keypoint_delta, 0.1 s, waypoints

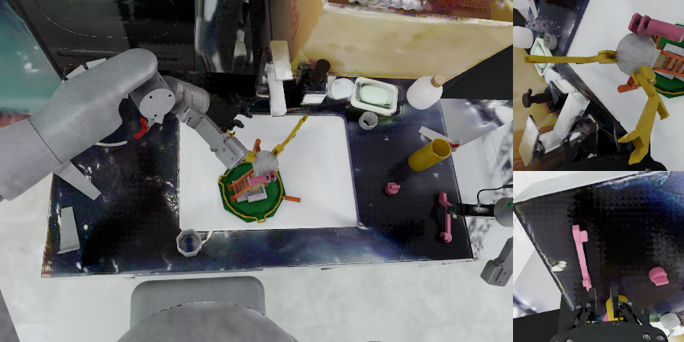R 580 792 183, -5 98 21, -99 -7 9, 18. L 78 742 358, 67 72 18, -54 64 -54, 21. Camera 881, 14 94 31, 99 -15 0

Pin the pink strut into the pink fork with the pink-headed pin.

R513520494512496512521502507 L499500500500503498504497502
